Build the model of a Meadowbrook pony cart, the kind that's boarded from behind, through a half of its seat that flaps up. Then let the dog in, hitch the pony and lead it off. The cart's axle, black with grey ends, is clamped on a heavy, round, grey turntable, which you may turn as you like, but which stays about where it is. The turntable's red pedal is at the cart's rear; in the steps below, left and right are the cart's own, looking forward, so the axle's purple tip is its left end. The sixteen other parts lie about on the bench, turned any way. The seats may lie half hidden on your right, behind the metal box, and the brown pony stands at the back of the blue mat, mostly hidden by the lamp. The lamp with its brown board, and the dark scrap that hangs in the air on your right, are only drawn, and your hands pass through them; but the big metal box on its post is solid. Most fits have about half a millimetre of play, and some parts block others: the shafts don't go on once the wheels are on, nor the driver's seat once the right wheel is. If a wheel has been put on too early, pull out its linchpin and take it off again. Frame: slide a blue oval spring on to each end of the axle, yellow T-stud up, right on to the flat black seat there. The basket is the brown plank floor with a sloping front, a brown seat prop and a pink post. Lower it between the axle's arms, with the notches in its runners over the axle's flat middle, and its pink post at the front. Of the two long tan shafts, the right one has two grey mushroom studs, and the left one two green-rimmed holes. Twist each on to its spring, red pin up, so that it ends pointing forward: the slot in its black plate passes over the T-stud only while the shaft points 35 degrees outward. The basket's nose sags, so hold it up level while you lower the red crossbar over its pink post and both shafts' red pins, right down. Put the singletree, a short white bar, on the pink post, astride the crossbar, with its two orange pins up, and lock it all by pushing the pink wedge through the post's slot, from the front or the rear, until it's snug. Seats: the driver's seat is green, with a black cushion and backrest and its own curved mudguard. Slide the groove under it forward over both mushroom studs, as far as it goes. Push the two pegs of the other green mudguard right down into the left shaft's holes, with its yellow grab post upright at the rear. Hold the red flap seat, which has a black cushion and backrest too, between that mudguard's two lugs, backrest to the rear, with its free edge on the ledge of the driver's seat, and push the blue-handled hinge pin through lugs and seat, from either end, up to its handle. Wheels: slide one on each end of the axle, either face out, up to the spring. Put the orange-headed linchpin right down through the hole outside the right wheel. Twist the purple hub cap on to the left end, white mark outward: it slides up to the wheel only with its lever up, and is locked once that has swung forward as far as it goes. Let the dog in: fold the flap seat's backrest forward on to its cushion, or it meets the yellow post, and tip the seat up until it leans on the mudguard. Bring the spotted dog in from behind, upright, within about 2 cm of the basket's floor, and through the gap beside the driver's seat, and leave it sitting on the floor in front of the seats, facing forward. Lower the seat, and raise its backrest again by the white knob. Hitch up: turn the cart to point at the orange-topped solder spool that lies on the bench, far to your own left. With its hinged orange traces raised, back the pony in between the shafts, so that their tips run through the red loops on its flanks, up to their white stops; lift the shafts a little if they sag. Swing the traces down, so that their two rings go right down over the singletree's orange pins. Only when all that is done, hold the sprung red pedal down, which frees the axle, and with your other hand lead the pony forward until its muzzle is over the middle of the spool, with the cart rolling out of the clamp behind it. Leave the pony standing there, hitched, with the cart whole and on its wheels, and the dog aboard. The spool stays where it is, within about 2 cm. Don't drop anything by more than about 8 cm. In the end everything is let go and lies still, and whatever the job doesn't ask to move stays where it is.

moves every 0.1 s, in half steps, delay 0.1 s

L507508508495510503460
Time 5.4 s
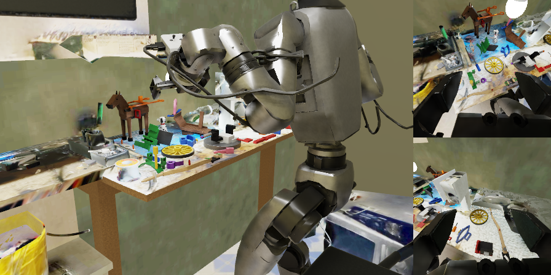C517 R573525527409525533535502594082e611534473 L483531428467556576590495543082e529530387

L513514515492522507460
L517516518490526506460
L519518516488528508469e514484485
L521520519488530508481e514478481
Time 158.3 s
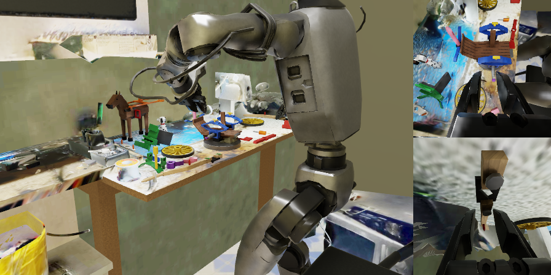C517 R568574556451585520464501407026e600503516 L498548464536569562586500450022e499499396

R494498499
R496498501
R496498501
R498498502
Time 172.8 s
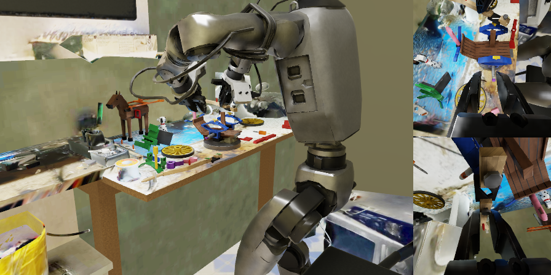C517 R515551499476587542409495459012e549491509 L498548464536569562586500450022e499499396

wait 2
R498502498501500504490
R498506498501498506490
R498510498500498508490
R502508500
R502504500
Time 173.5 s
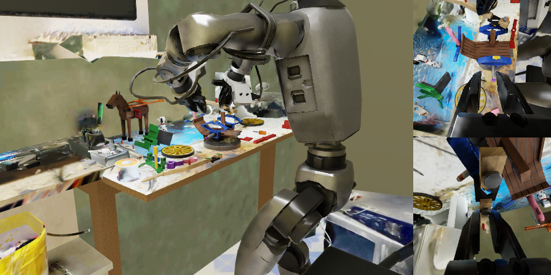C517 R514552499472586542410491458012e549492509 L498548464536569562586500450022e499499396

hold
hold
hold
hold
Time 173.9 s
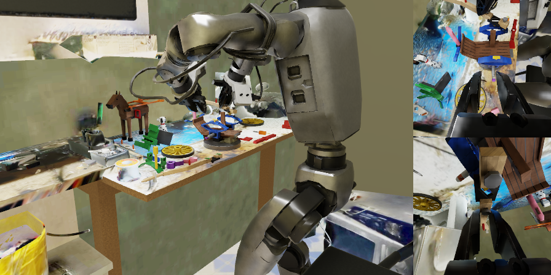C517 R515552499472586542410491458012e549492509 L498548464536569562586500450022e499499396

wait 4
R500502502
R502504502500500498490
hold
hold
hold
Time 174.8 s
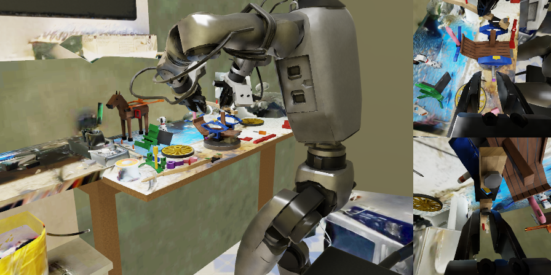C517 R515553499472586542410491458012e549493509 L498548464536569562586500450022e499499396

hold
R499500504
R497498503
R497498503
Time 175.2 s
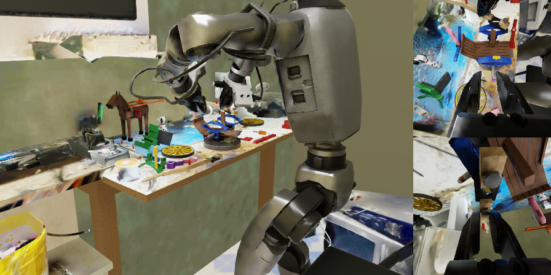C517 R515553499472586542410492457012e549493509 L498548464536569562586500450022e499499396

R499498504
R500498502
hold
hold
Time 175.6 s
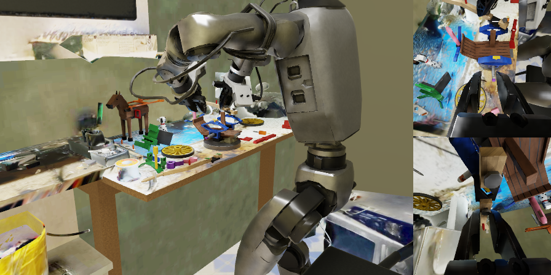C517 R515553499472586542410492457012e550493510 L498548464536569562586500450022e499499396

hold
R498500500
R498502500
hold
R500504500
R500506500
R500506500
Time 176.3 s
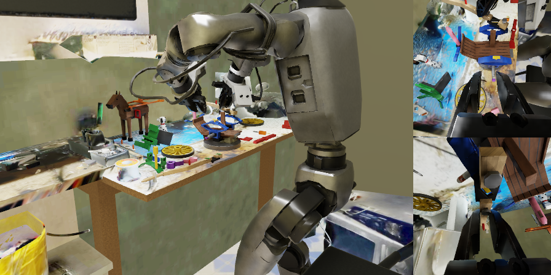C517 R514553499472586542410492458012e549493509 L498548464536569562586500450022e499499396

R500506502
R500506500
R500508500
R500510500
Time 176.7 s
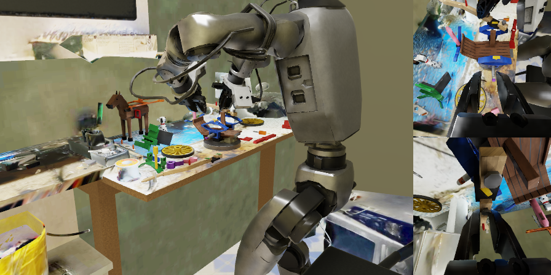C517 R515554499473587542410492458012e549494509 L498548464536569562586500450022e499499396

R500506502
R498504502
hold
hold
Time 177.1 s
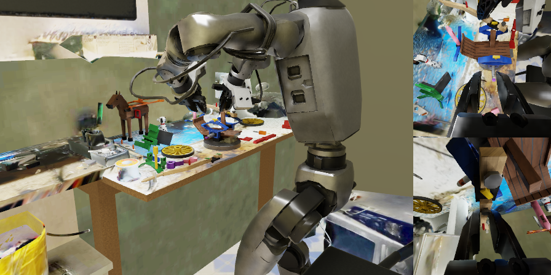C517 R515555499473587542409492458012e549494509 L498548464536569562586500450022e499499396

hold
hold
R498502498502492500490
R497502497502486500490
